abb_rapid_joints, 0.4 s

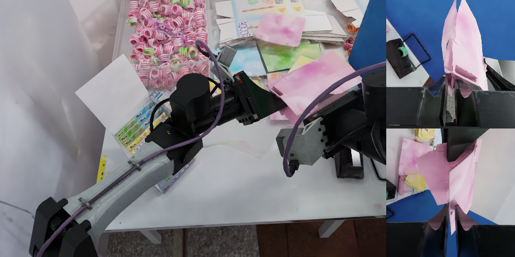R joints 28 78 94 -49 -4 -93, 357 -147 369, 70 46 -54, 45 30 84, 9. L joints -34 102 84 15 26 -56, 387 -75 331, 50 -87 -4, -45 -29 84, 9. Camera -2 1 855, 52 16 -84, 9 -99 -13
T_ROB_R: MoveAbsJ [27.9,78.0,94.3,-49.1,-4.4,-93.0], vmax, fine, tool0;
T_ROB_R: g_MoveTo 8.6;
T_ROB_L: MoveAbsJ [-34.5,101.6,84.0,15.0,25.9,-56.4], vmax, fine, tool0;
T_ROB_L: g_MoveTo 8.7;

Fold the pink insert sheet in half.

T_ROB_R: MoveAbsJ [27.9,78.0,94.3,-49.1,-4.3,-93.0], vmax, fine, tool0;
T_ROB_R: g_MoveTo 0.0;
T_ROB_L: MoveAbsJ [-33.6,101.3,86.3,13.8,26.5,-71.3], vmax, fine, tool0;
T_ROB_L: g_MoveTo 19.9;
